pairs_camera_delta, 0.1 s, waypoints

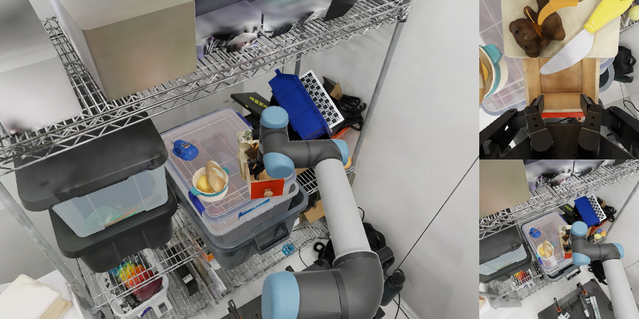R 92 53 1241, -1 59 81, 99 -12 10, 56. Camera 1318, 1 -67 -74

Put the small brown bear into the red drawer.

position x=-8 y=-26 z=-13 rotation rx=+3.3 ry=+4.7 rz=+3.0
